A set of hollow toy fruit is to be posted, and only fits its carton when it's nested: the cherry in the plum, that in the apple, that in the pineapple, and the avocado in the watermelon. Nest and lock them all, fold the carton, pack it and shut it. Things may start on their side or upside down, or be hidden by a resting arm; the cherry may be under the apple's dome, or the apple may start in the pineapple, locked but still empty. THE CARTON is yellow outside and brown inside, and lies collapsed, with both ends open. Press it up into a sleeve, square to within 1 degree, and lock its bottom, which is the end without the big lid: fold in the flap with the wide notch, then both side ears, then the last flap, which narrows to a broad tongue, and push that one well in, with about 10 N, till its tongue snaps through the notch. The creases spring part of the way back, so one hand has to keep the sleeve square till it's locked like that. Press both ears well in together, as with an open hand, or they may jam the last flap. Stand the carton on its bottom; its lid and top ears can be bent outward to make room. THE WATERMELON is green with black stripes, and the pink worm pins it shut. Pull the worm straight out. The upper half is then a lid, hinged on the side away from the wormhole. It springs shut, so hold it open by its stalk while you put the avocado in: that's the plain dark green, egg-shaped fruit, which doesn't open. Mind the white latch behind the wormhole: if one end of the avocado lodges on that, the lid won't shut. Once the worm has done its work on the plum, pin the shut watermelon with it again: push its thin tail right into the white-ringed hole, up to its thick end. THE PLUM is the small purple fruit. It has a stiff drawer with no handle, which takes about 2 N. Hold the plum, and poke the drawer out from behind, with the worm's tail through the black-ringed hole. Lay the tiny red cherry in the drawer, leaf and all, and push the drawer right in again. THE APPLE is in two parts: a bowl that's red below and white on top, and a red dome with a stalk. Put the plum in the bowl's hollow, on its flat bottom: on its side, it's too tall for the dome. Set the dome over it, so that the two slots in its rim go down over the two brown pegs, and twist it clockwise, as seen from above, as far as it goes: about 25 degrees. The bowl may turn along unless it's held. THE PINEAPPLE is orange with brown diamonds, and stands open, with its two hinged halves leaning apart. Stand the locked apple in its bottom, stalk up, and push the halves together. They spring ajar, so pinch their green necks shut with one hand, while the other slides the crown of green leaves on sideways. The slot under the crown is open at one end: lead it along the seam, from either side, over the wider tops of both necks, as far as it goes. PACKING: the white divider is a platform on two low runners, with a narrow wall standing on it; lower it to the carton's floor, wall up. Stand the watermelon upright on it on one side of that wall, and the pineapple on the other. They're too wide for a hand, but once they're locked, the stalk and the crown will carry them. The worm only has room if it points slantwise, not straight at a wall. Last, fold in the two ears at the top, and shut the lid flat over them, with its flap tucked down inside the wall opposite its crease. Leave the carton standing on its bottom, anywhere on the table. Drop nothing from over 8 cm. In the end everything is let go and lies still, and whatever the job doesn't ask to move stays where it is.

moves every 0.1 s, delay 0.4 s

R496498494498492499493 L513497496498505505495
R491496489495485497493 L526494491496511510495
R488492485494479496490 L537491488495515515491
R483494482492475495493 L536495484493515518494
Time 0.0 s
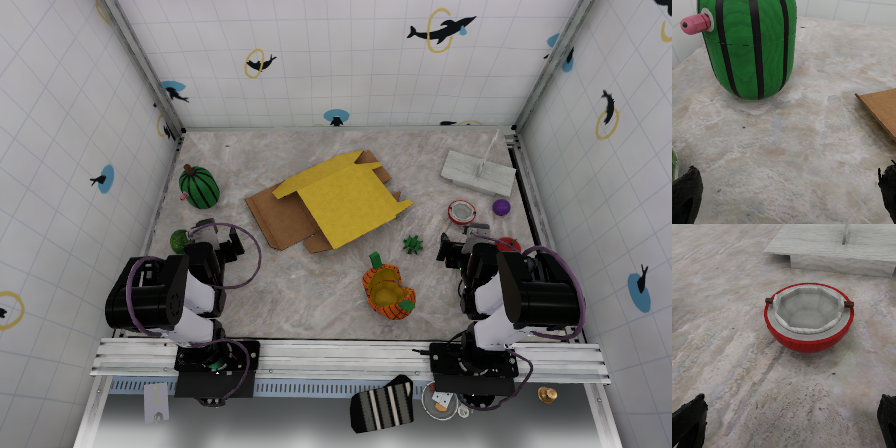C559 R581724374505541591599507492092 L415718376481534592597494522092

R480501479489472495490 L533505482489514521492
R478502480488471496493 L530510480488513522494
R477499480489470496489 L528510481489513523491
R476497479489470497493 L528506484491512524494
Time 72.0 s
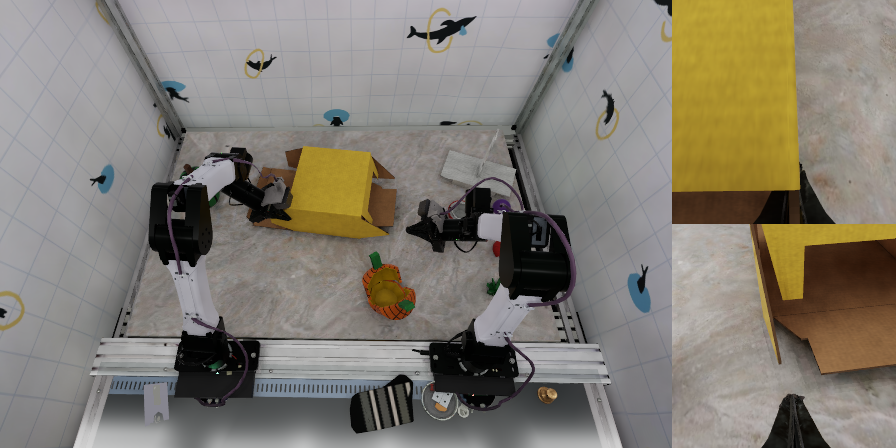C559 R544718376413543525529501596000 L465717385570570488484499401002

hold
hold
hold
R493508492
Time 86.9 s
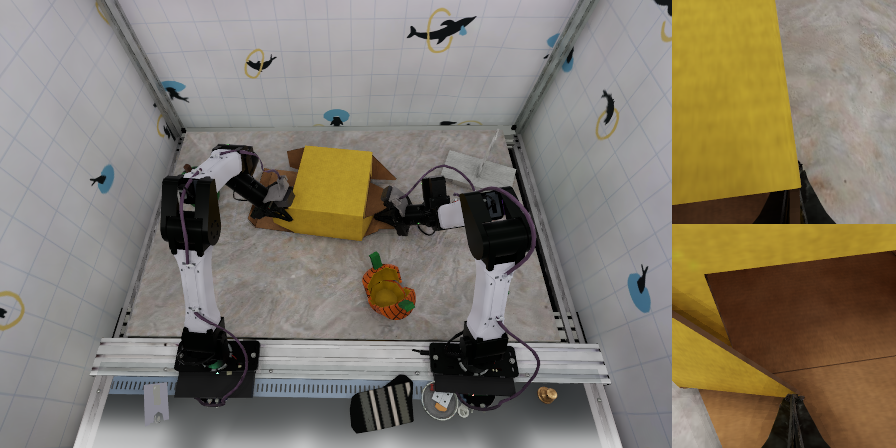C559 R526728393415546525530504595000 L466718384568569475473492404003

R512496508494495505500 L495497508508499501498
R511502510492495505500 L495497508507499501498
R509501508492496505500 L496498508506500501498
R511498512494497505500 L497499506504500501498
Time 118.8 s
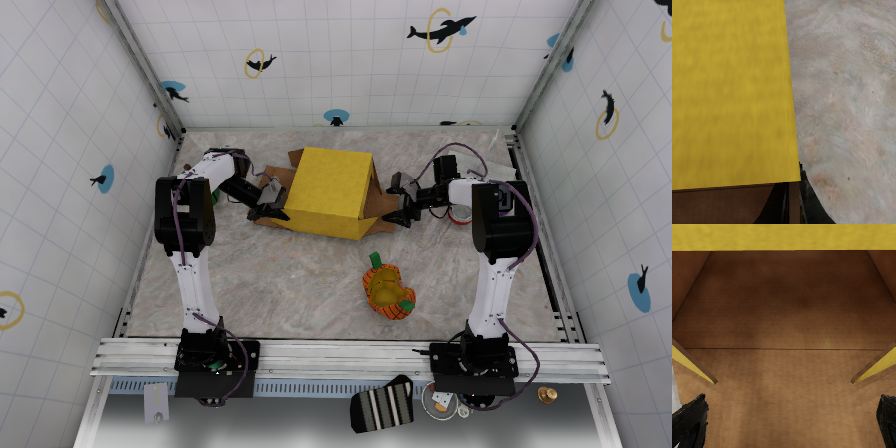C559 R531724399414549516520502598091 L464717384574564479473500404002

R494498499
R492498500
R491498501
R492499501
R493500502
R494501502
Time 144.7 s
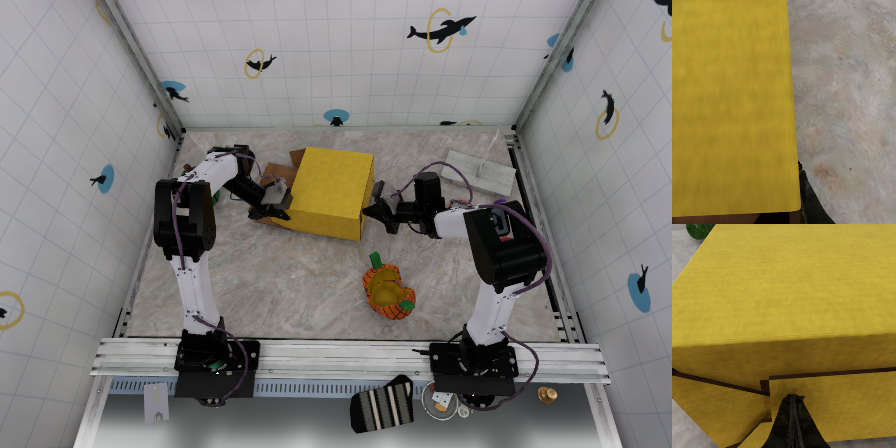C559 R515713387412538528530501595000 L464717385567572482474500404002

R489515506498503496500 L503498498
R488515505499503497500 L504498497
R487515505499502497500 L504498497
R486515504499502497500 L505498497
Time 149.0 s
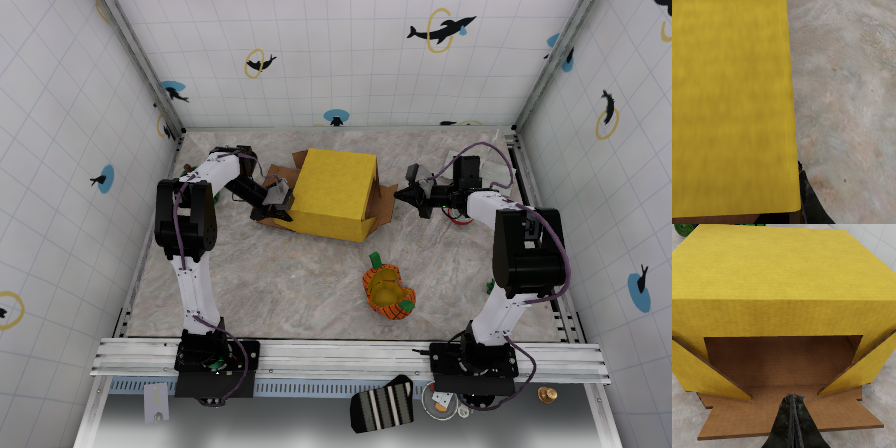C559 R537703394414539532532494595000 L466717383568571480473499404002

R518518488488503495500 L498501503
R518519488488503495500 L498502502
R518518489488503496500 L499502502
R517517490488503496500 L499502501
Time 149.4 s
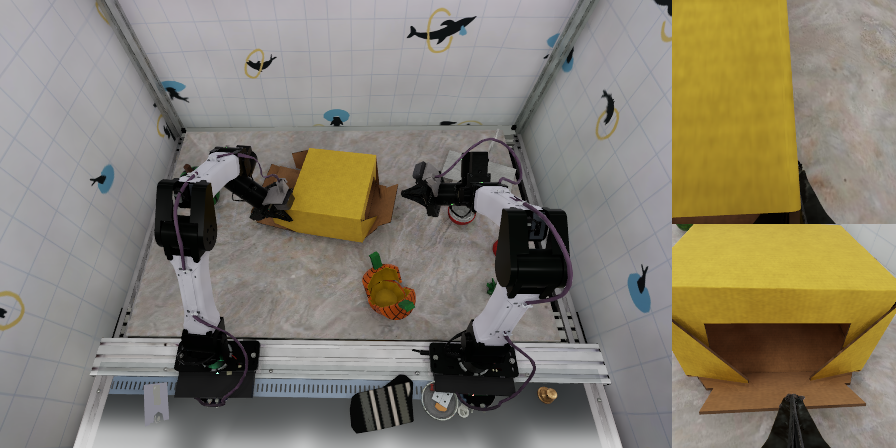C559 R541701394414541531531493595000 L466716383568571480473499404002

R514518489488503496500 L499502501
R511520488488502497500 L500502501
R510522488488503497500 L500502501
R510521489488503497500 L499502501
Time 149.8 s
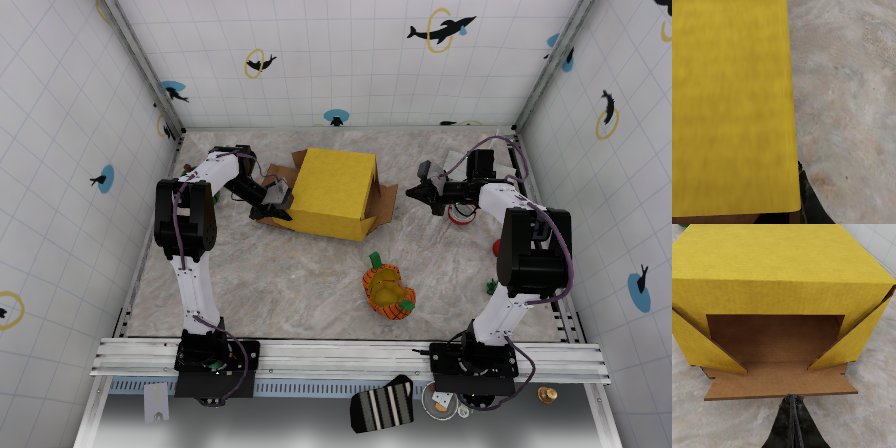C559 R544701394415542531531493595000 L465716384568571481473499404002

R510521489488503497500 L500502501
R509521489488503497500
R508520490489503497500
R505518492490502497500
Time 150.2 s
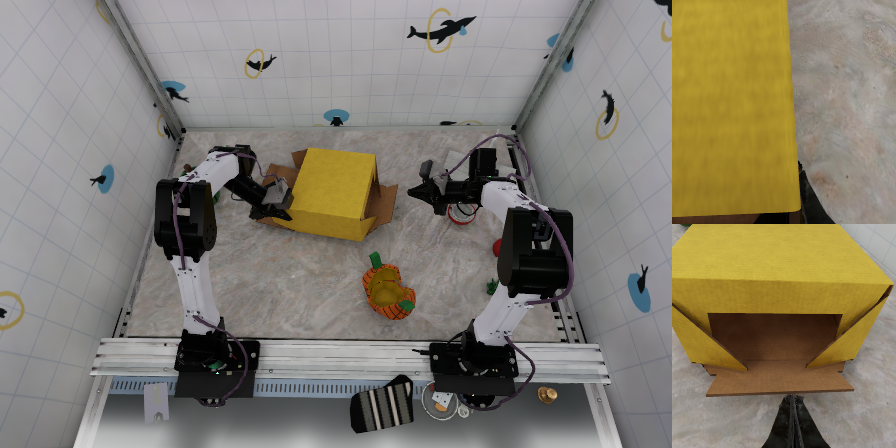C559 R544700394415543531531493595000 L465716384568571481473499404002

R503517493492502497500
R502514495493501498500
R502511497495501499500
R501509498497501500500
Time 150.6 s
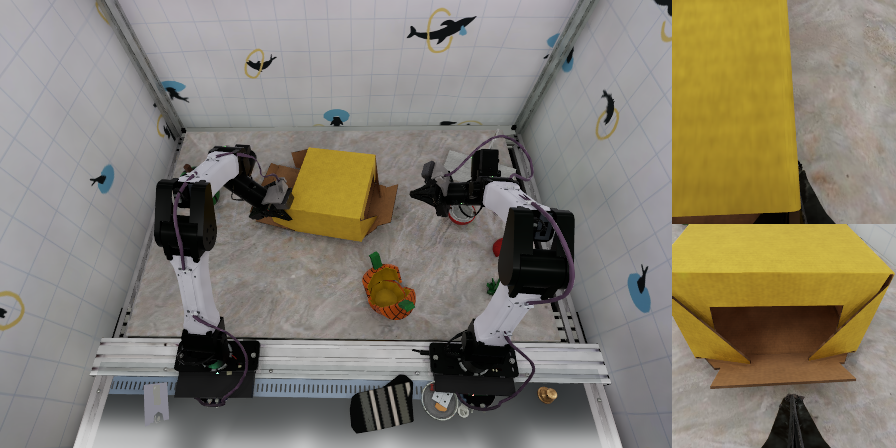C559 R546701393416544531532496595000 L465717384567571481473500404002

R501505499
R500503499
R499502499
hold
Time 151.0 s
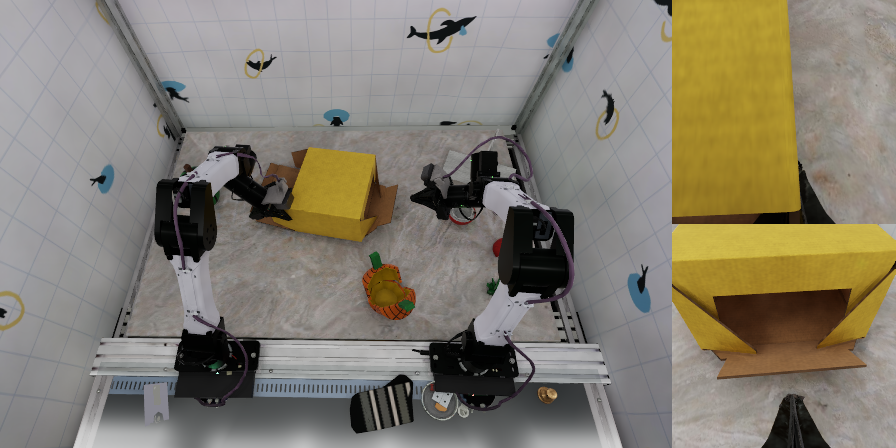C559 R547704391417547529533500594000 L465717384567571481473500404002

hold
hold
R500498502
R500498502
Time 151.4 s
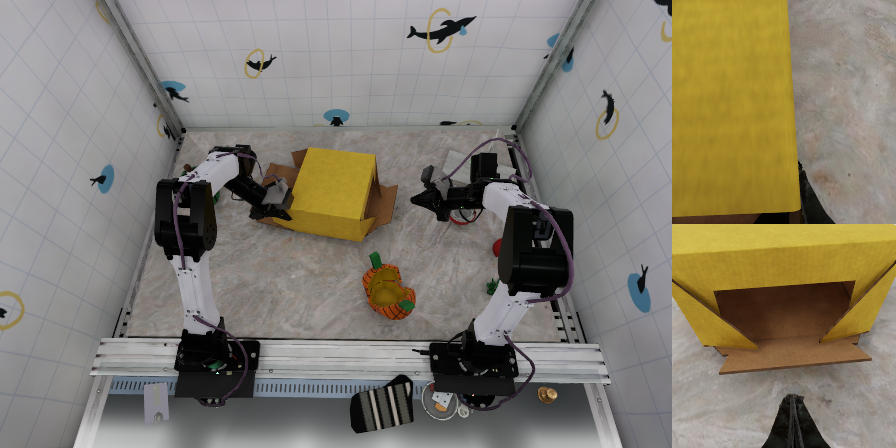C559 R547705391417548529533502594000 L465717384567571481473500404002

R500498502
R500498501
hold
hold
hold
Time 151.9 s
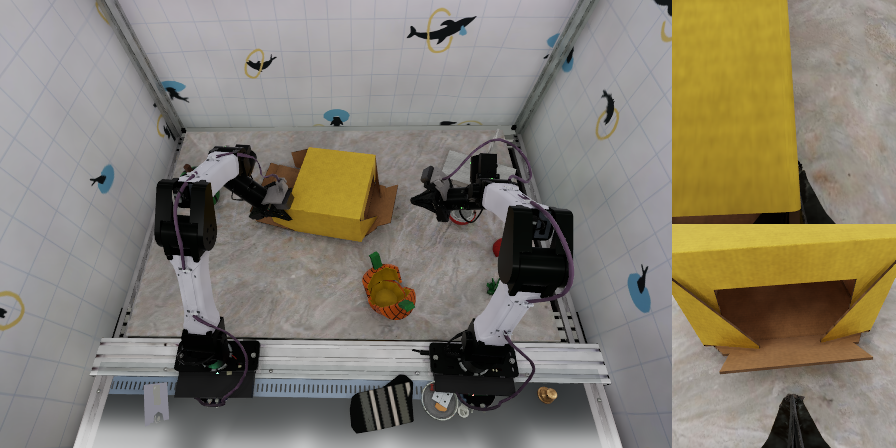C559 R547705391417548529534502594000 L465717384567571481473500404002

R499506500504500501500 L499501501499499501499
R500512500508501502500 L498502502498499502499
R500520495508501503500 L499502502499499505499
R500521493508502504500 L500501500500499506499
R499520493508501504500 L503499497501500506499
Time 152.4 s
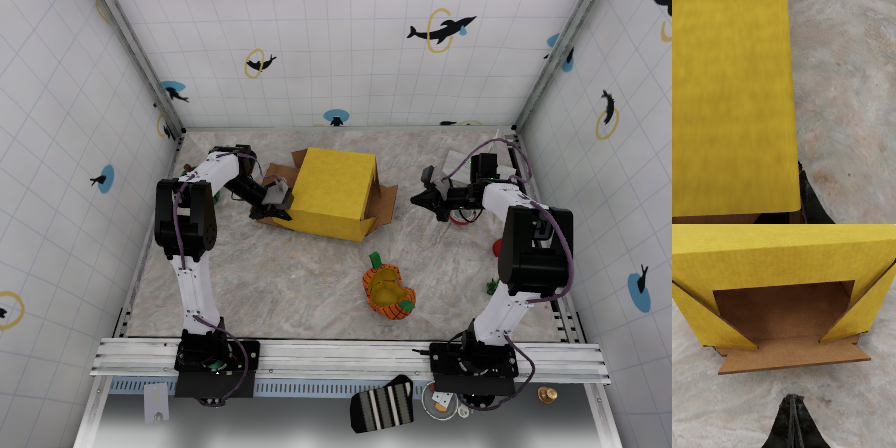C559 R547705391417548529534501594000 L465717384567571481473500404002

R499521492507501504500 L504497495501501506499
R499520493505502504500 L503496495502501505499
R500518493503502504500 L502496495502502504499
R499514495502502504500 L501496495502502503499
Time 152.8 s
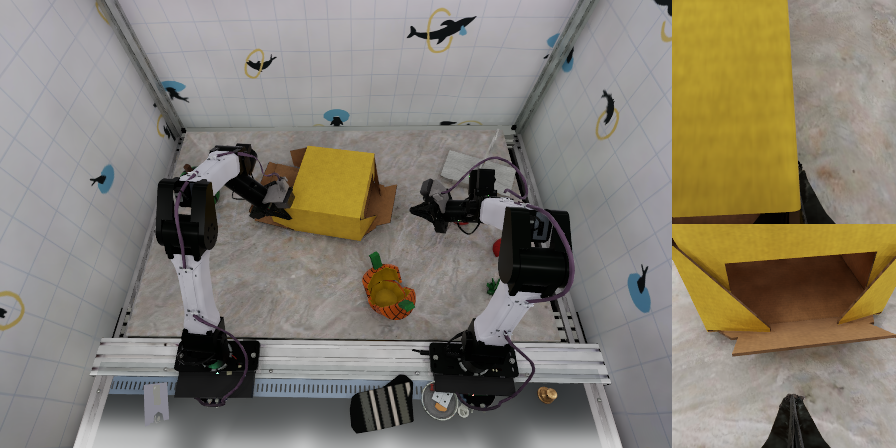C559 R547714387417546532536499593000 L465718385566573481475498403002

R499506499503501503500 L501496496502502503499
R495504501502500502500 L501496495502502503499
R492502502 L501496495502502503499
R491503501 L500496496502502502499
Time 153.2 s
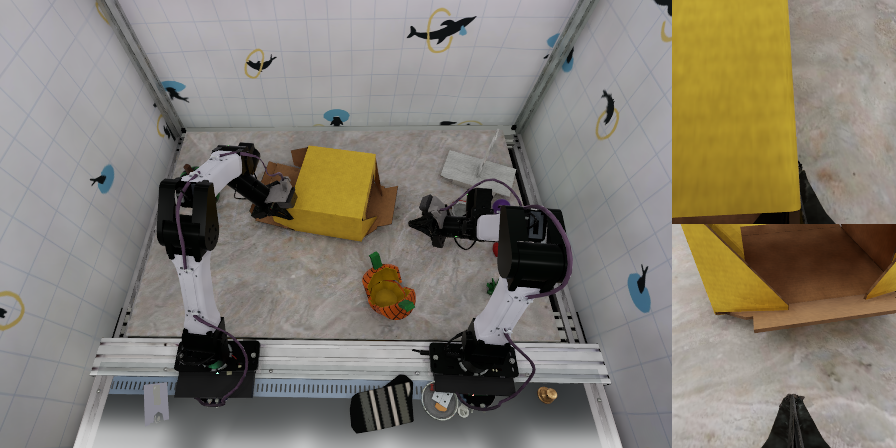C559 R547722383417544534538500592000 L466718385564574481475497403002

R490504499 L499496496
R488504498500498501500 L499496496
R488504497 L499497497
R489505497499498500500 L499497498
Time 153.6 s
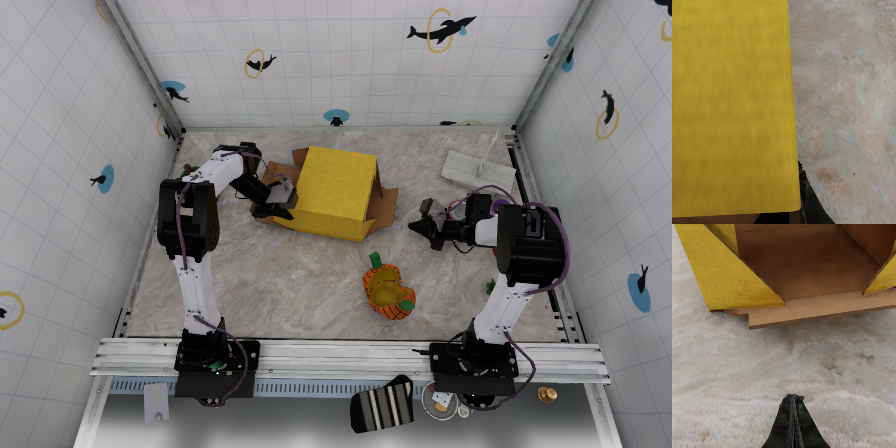C559 R547726383417542537541500591000 L466718385562576482475497403002

R490505497 L499498500
R492503499 L500498500
R494503499
R496502500
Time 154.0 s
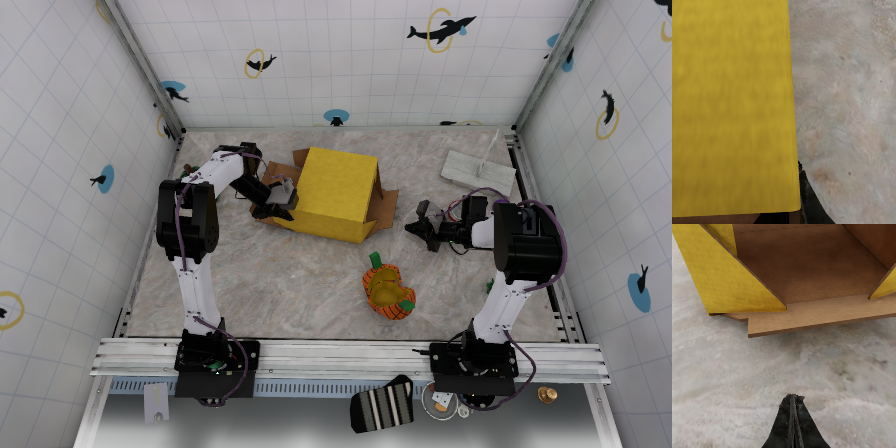C559 R545727382416541536540501592000 L466717384562577482474498403002

R497502500
R497502499
R497502499
R498503499
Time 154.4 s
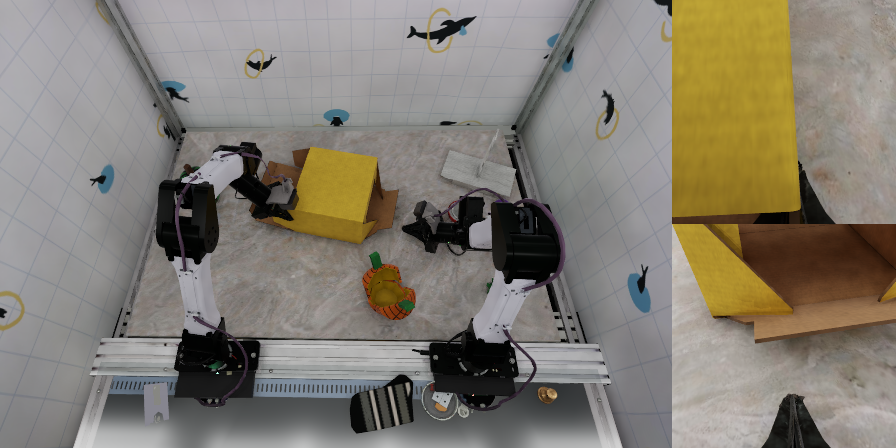C559 R543727382416541535539502592000 L466717384562577482474498403002

R499502500
hold
hold
hold
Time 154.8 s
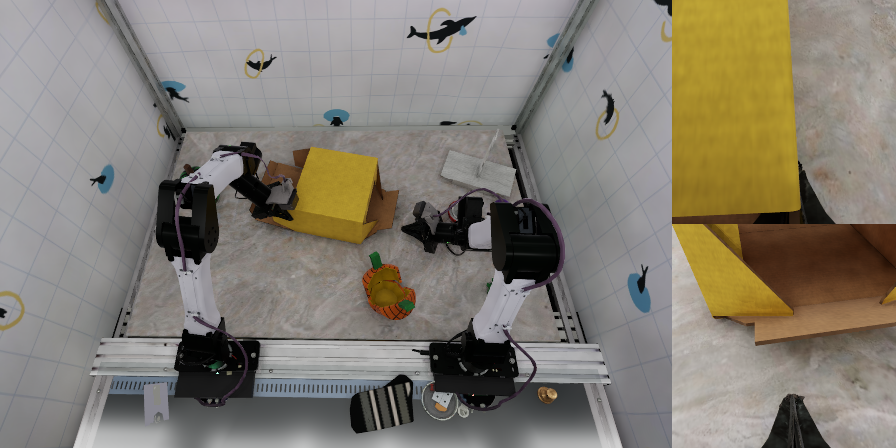C559 R543727381416541534538502592000 L466717384561577482474498404002

hold
R495499504
R490499509501502500500
R485499510
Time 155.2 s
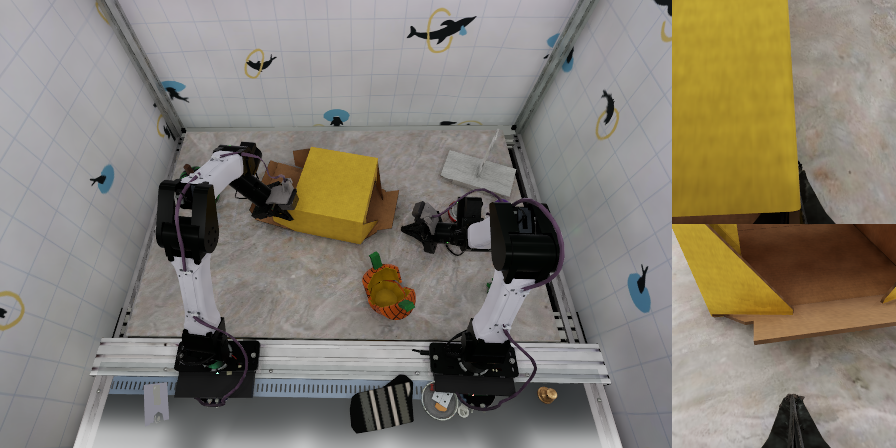C559 R543728381416542535539501592000 L466717384561577482473498404002

R484499511
R484501507500501501500
R485503503498500500500
R488499502
R492492504500500500500
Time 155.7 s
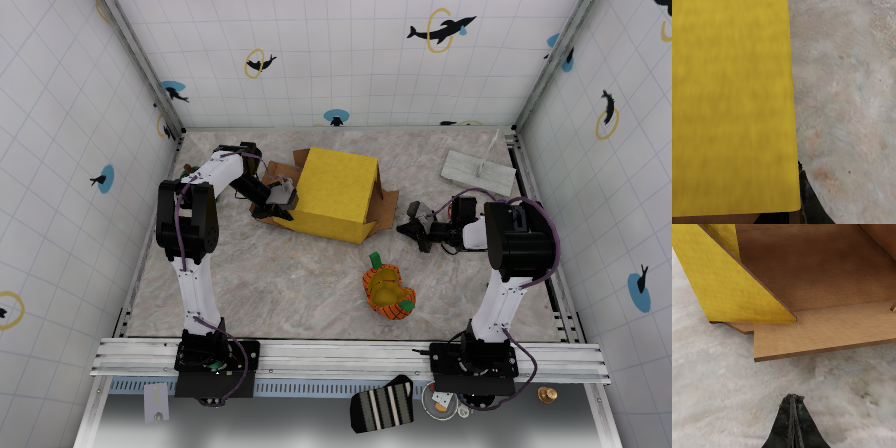C559 R539728382416542534538501592000 L466717384561577482473498404002

R495487508
R495483510
R493480511503501500500
R492478511503500500500
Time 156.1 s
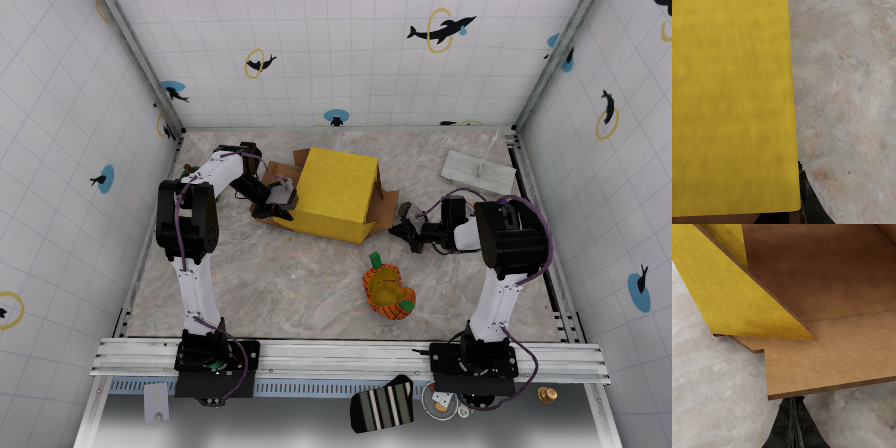C559 R534730382416543532537504593000 L466717384562577482473498404002

R492476512504500501500
R492475512504501501500
R490472512505500501500
R488468513506500501500
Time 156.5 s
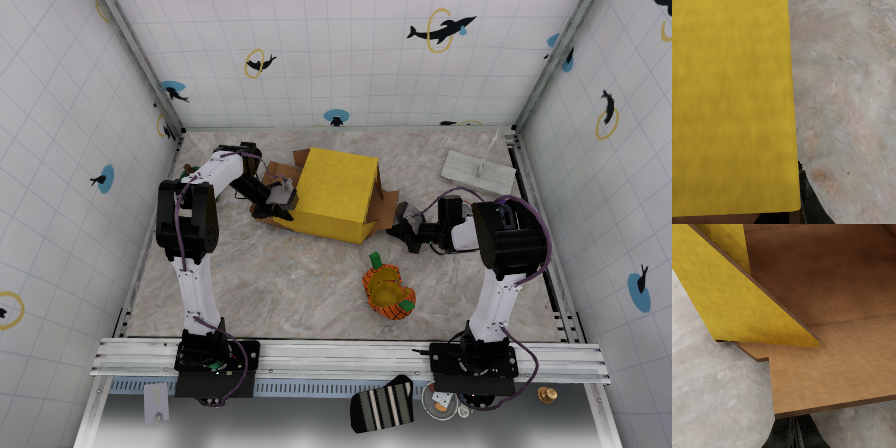C559 R532730382416544531537505593000 L466717384562576481473498404002

R487464514507498502500
R485460514509497503500
R486461514510496504500 L501501501
R487461513511496505500 L502501501
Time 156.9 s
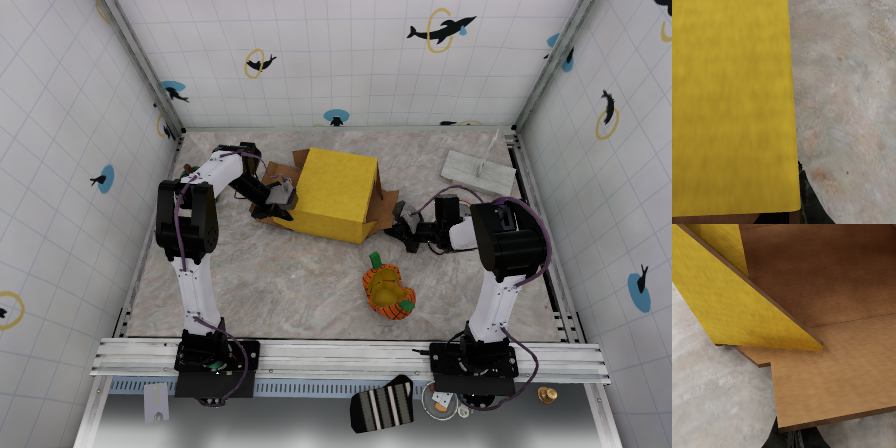C559 R531730382417546531539508592000 L466717384562576481474498404002

R487462513512495505500 L502501501
R487462513512495505500 L502501501
R487462513512495505500 L502501501
R487462513512495505500 L502501501
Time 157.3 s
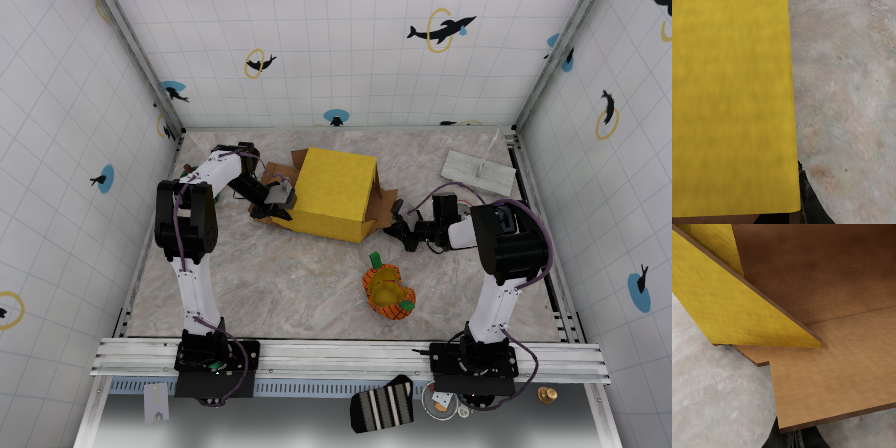C559 R530730382419549532541509591000 L465717384562576482474498403002

R488466511511495505500 L502501500
R492478506507497504500 L502502500
R499493502503499502500 L500502500
R502498502 L499502500
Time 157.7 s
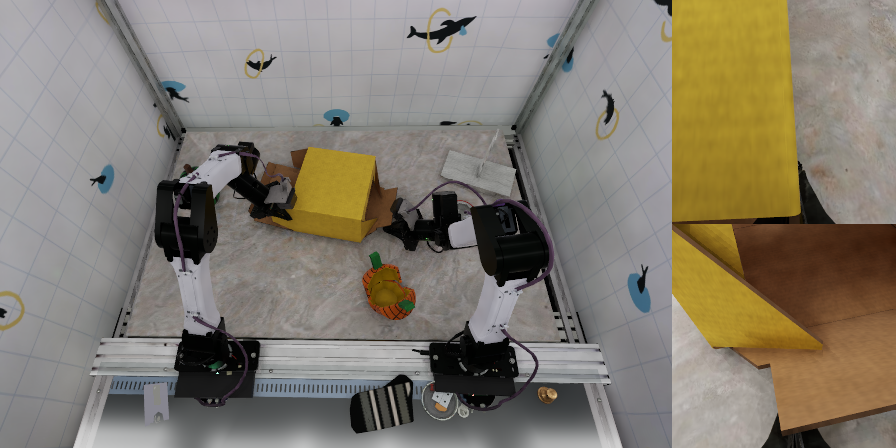C559 R530727383418548532540507591000 L465717384562576482475498403002

R502499502 L498503500
R502499502 L498502500
R502500502 L498502500
R503501501 L498502500
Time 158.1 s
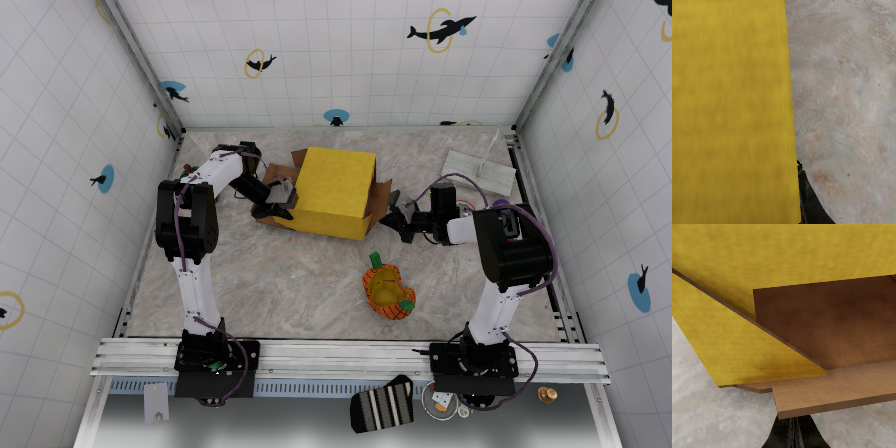C559 R526721385416543532536502593000 L466716384563576482474498403002

R503502501 L498502500
R502502500 L498502500
R501502499 L498502500
R501503499 L498502500
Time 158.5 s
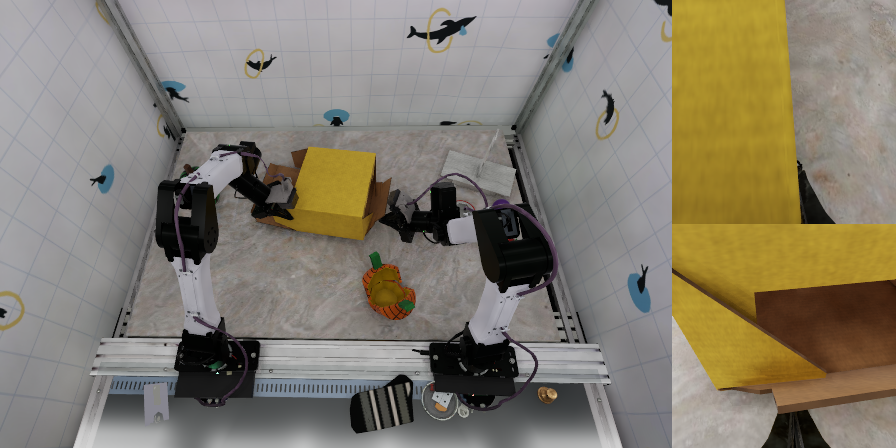C559 R526720385415542532536501593000 L466716384563576482474498403002

R501503499 L498502500
R500500501498500499500 L498502500
R499498503 L498502500
R496495505 L499502500
R493493507 L499502499
R492494507
R489495505
R487496504
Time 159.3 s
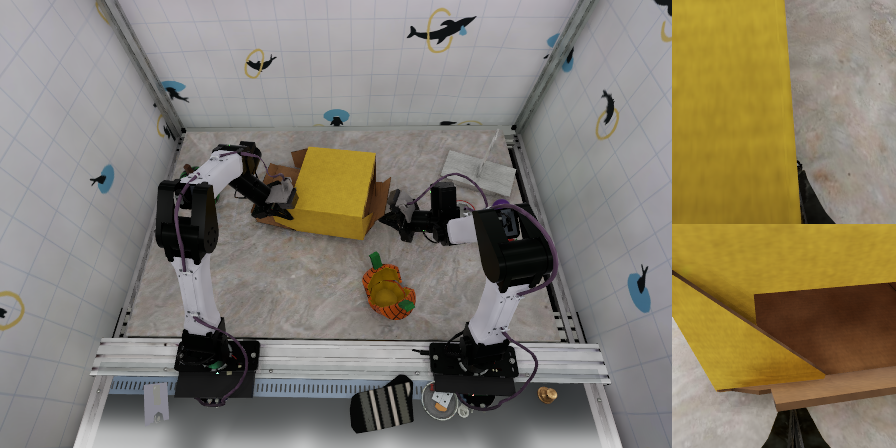C559 R526719386415541532536501593000 L466716384562576482474499403002

R486498503
R485498503
R486499503499501499500
R486500504
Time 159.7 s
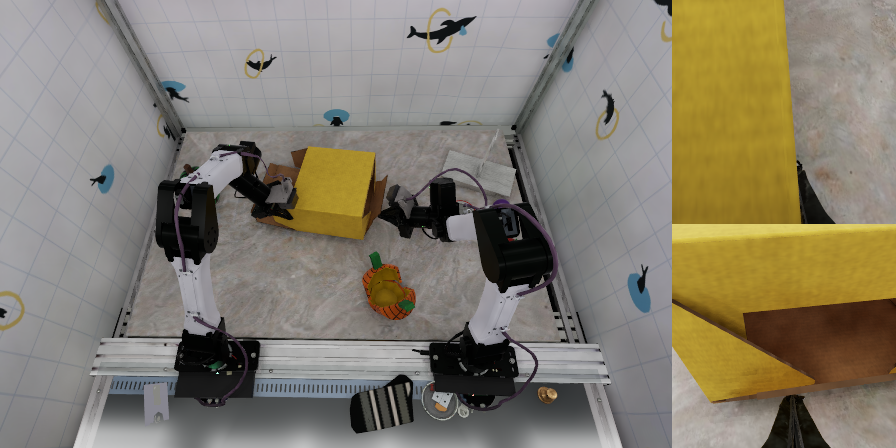C559 R525717387415541533536501593000 L466717385562576482474499404002

R487500504
R487502504
R487503504
R487505505
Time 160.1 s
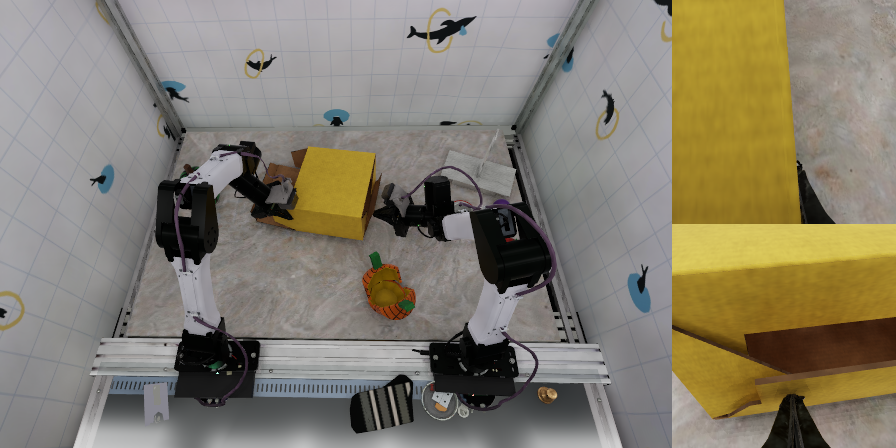C559 R522716388415541532536502593000 L466717385561577482473499404002

R488507505
R488509504498501497500
R489512504497501497500
R489515504496502496500
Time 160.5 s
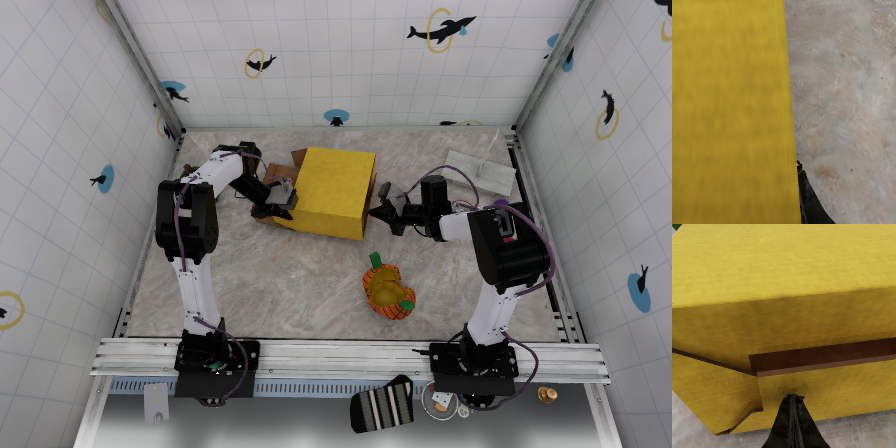C559 R519715388414540532536501593000 L466717385561577482473500404002

R489516504496502496500
R488516503497502496500 L501498499
R487516503497501497500 L502498499
R486515503497501497500 L503497498
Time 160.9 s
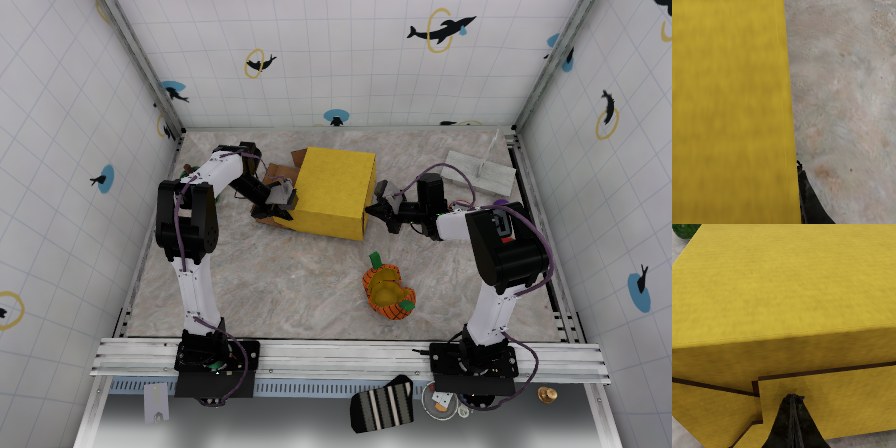C559 R517713389414538532535499594000 L466717385561577482473499404002

R485515503497501497500 L504497498
R484514502497501497500 L505497498
R483514502498500497500 L506497498
R482514502498500497500 L506497498499501497499
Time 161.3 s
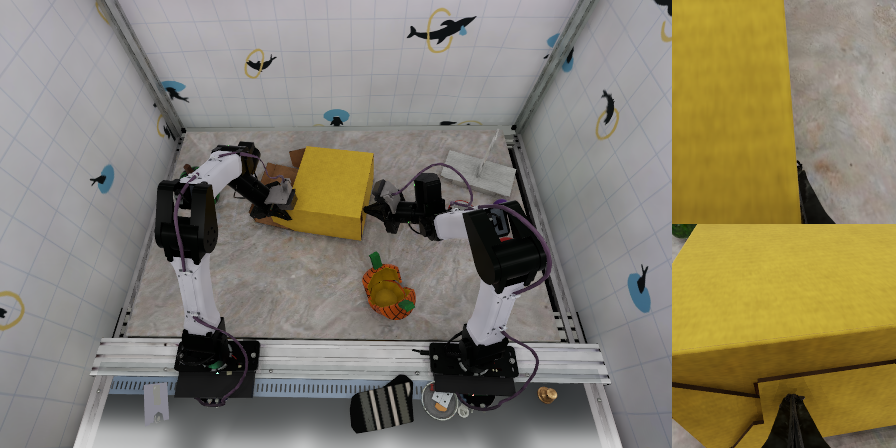C559 R516714389414539533536500593000 L465718385560578483474499403002

R481514502498500497500 L506497498499501497499
R481514501498499497500 L506496498499501497499
R481515500498499497500 L506497498499502497499
R482515499498499497500 L507497497500502497499
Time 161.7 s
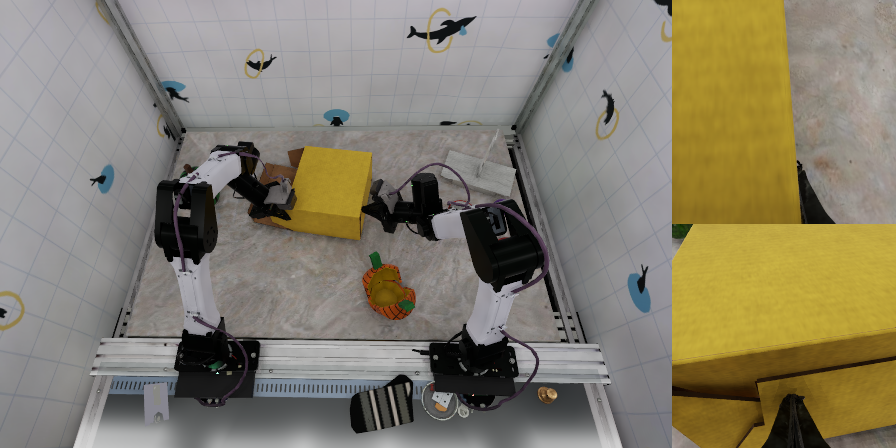C559 R514714390414539533537501593000 L464718385560578483475498403002

R483514498498499497500 L507496497500502497499
R485514497498499497500 L507496497500502497499
R485514497498498497500 L507497497500502497499
R485514497497498497500 L507497497500502497499
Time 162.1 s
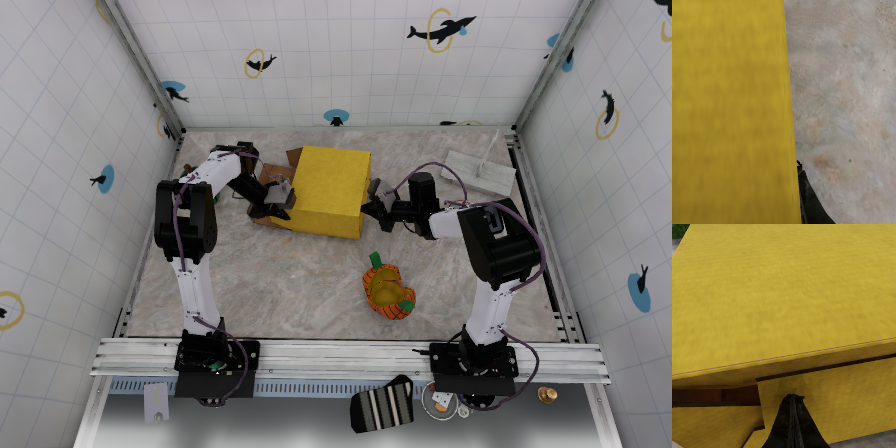C559 R513715391415539534537500593000 L464718385560578483476498403002

R485514497497498497500 L507497497500502497499
R485514497497498497500 L507497497500502497499
R485514497497498497500 L507497497500502497499
R487514497497499497500 L507497497500502497499
R492513497497499497500 L506497498500502497499
R497511497497500498500 L506497499500502497499
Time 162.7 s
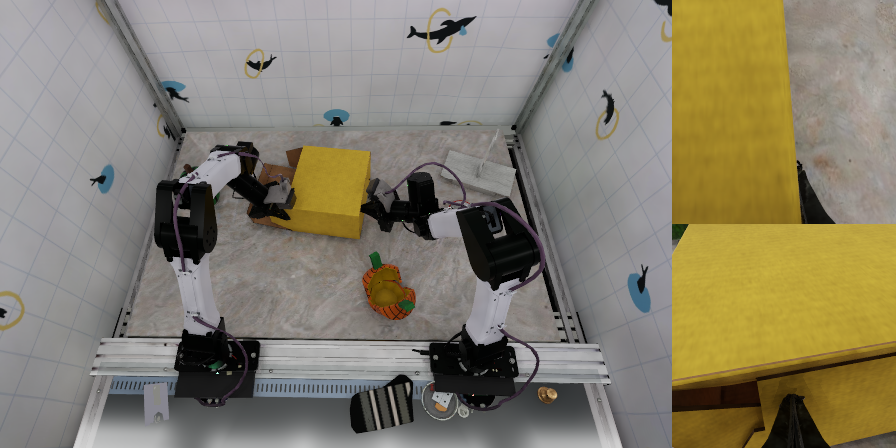C559 R512715391415540534537500593000 L464718385560578483476498403002

R500509497497500498500 L505497500501502497499
R501508497 L505497500500501497499
R501507497 L505497500500501497499
R501506497 L504497500500501497499
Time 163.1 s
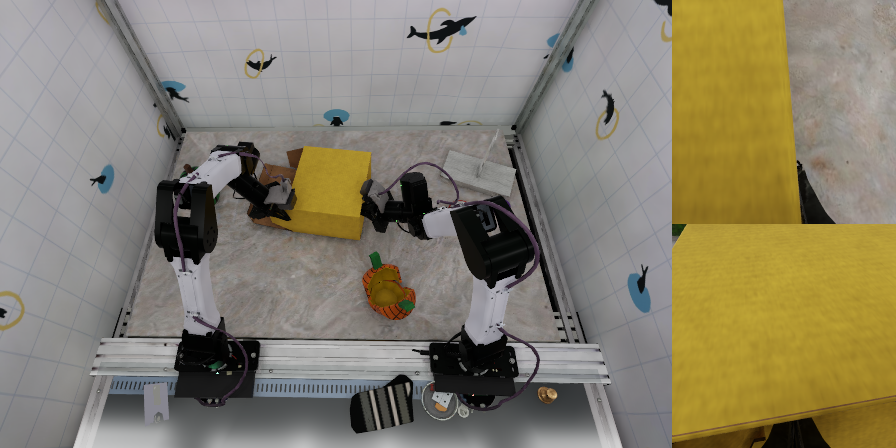C559 R509716391414540533535500594000 L464718385560578483475497403002

R501505498 L504497500
R501504498 L504497501
R501504498 L504497501
R501503498 L503497501
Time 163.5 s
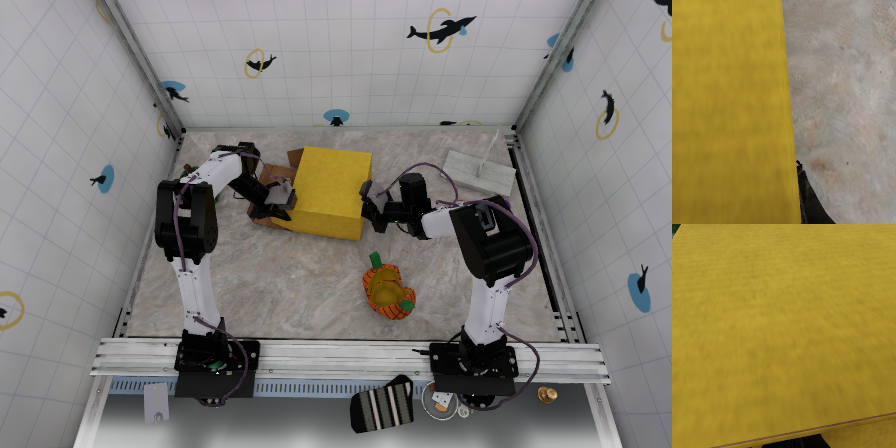C559 R508717391415541532535500594000 L464718384560578482475497403002

R501503498 L503497501
R501503498 L503497501
R501503499 L503497501
R501503498 L503498501
R501503498 L503498502
R501503498 L503498502
R501503499 L503498502
R506503497 L503498502
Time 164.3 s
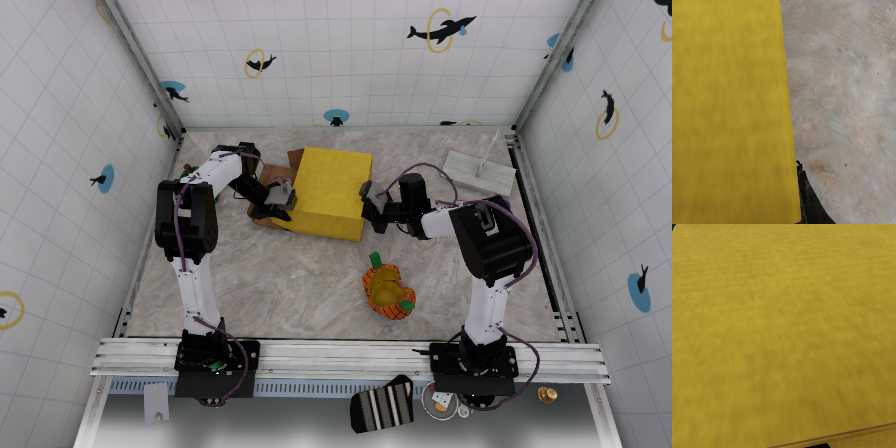C559 R508717391415542532535501594000 L465718384560578482474497403002

R510502494499499499500 L503498502
R514502493 L503498502
R519501493 L503498502
R522500492 L501498503
R524499490 L499500504
R525498489 L496501505
R527499489 L493502506502499502498
R529500488497499499500 L491503507503498503498
R530501486496499499500 L490504507503498504498
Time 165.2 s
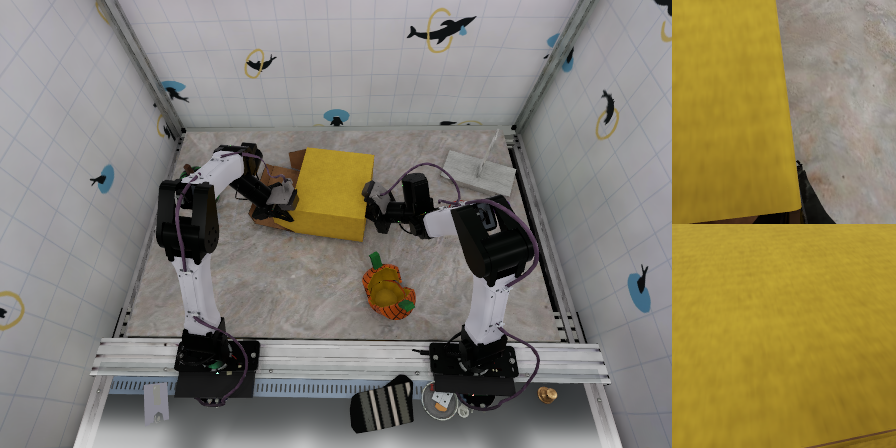C559 R511718391415542531534500594000 L467717383562576480473497404003

R535499487496499499500 L490504507503498504498
R539496488496500499500 L490505507503498504499
R542490495498502500500 L492505506503498504499
R543485501500503500500 L492505506502498504498
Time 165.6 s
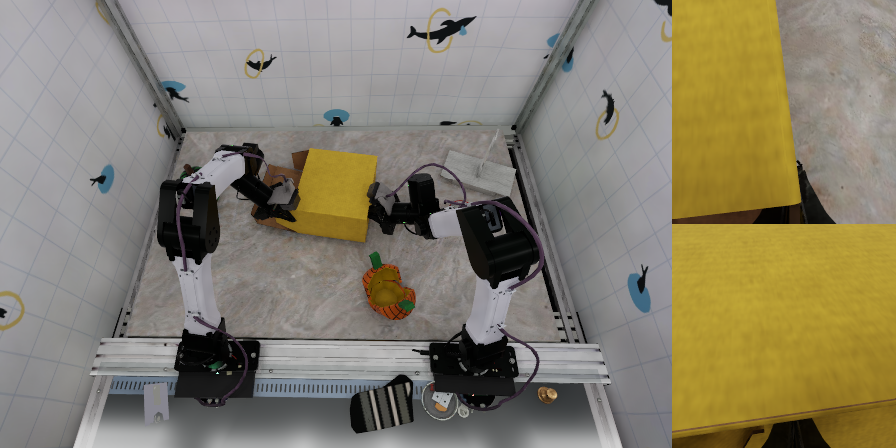C559 R514717389414542530533500595000 L468716383564574479472497404003

R547481501501503499500 L492504505502499504498
R550476501501502498500 L492504504502499504498
R539477499 L493504503501499504499
R536477497 L495503502501499504498
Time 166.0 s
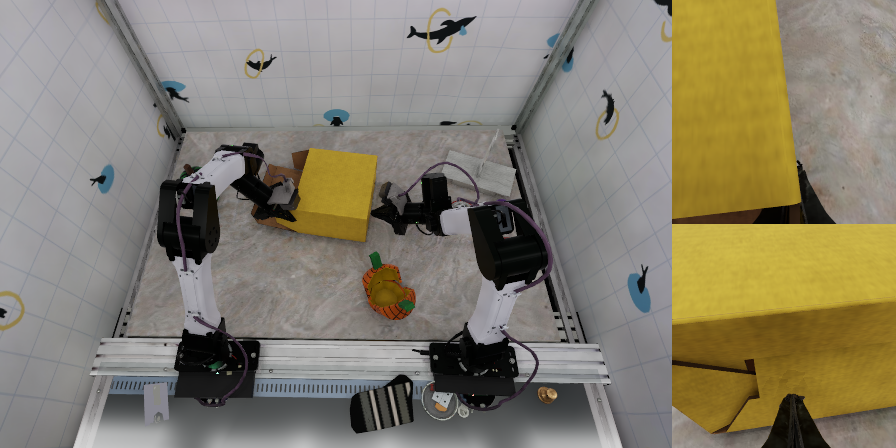C559 R522717389415543529533503594000 L468716383564574479472497404003

R533482492499499499500 L497502500
R534482493 L498502499
R531482493499500499500 L498501498
R527483492 L499501497
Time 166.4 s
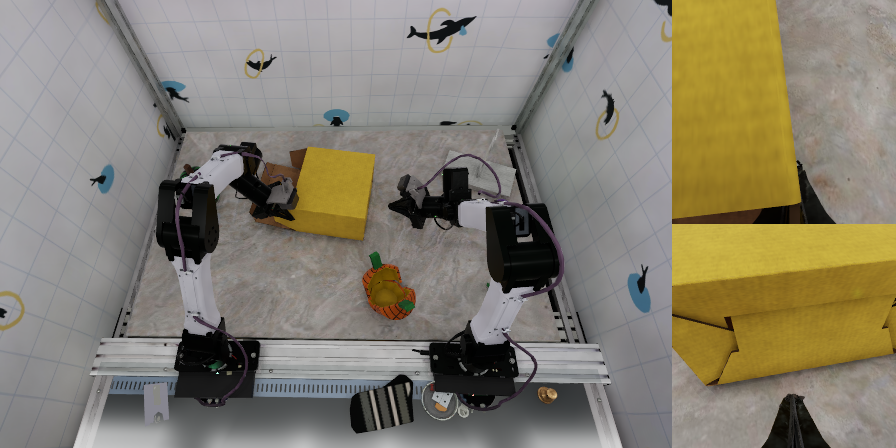C559 R534713392416545532536501593000 L467716384563575481473499404003

R523484491 L499501497
R523483492499501501500 L499501497
R522483493 L499500497
R521484493499501501500 L499501497
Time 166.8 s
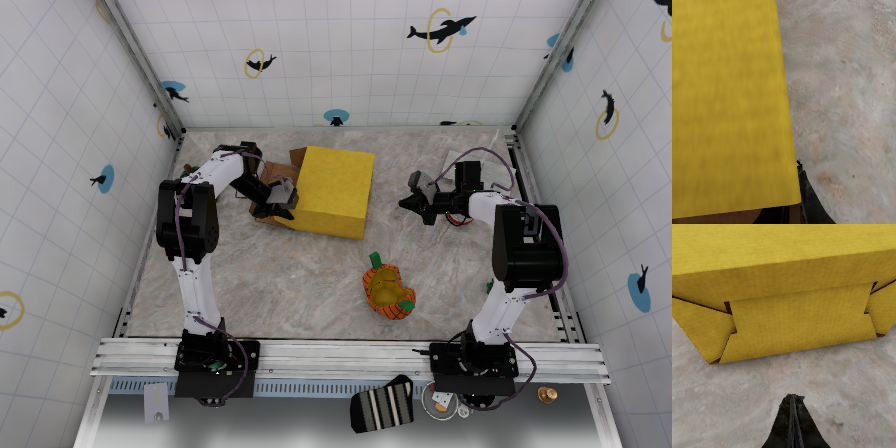C559 R540711392417547530535501594000 L467717385563576482473500404003

R520484493 L499500497
R520483493 L499501497
R519486492 L499501497
R516487492 L499501496
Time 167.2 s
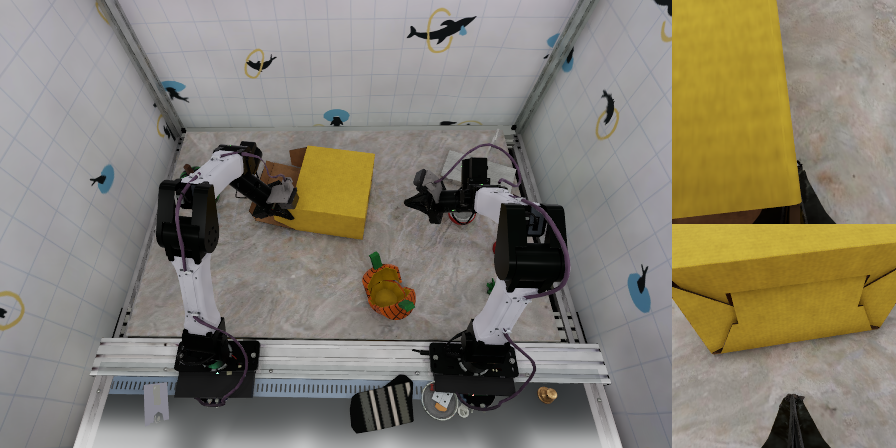C559 R544710392417548529534501594000 L467717385563576482473500404003

R513488492 L499501496
R512489493 L499501497
R512489494 L499501497
R512488494 L499501497
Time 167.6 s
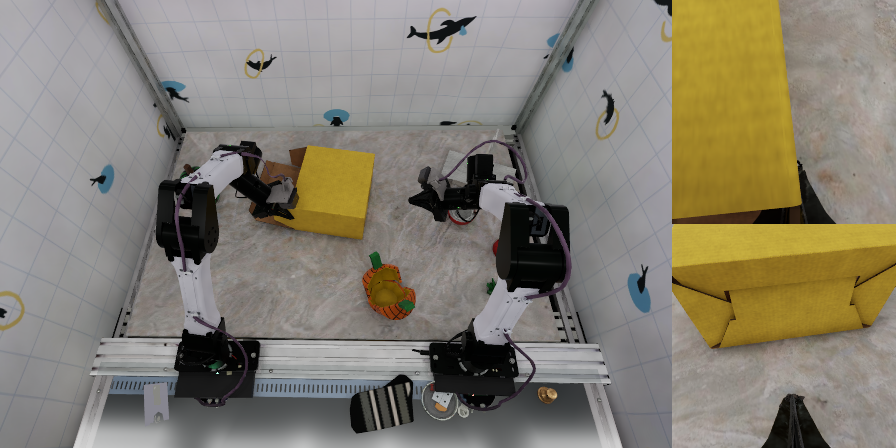C559 R546708392418549529533500594000 L467717385562576483474500404002

R510489495 L499501497
R504490496 L500501497
R501495497 L500501497
R500500498 L500501498
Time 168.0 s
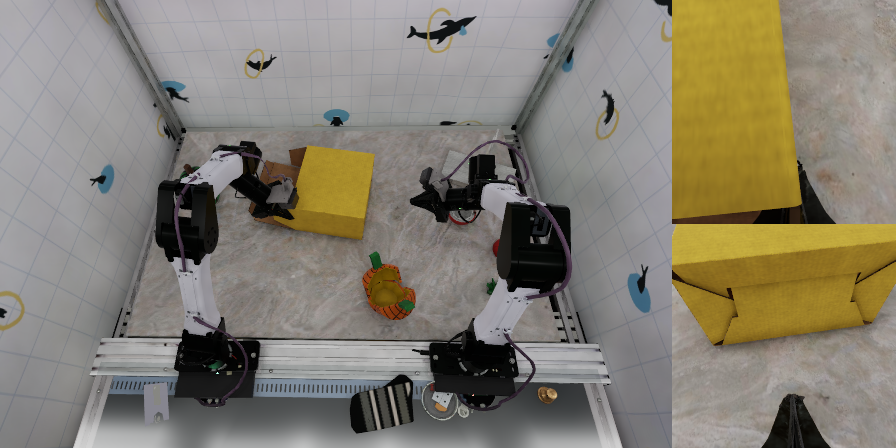C559 R547708392418549529533501594000 L466717385562576483474500403002

R500502499 L499501498
R500502500 L499500498
R501502500 L500500498
R501502500 L500500498
